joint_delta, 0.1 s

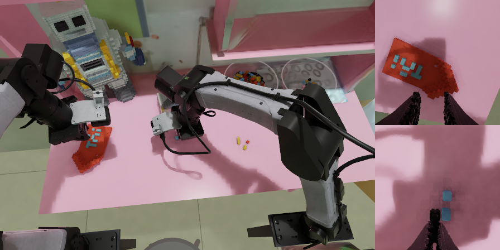R joints 45 123 97 -60 -8 -57, 285 9 43, -6 13 -99, 98 20 -3, 6. L joints -6 87 77 -78 8 72, 261 261 159, 2 -13 -99, -98 -19 1, 24. Camera 2 24 704, 43 -4 -90, -9 -100 0

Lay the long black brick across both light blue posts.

R502501511497517501496 L500500500500500500501
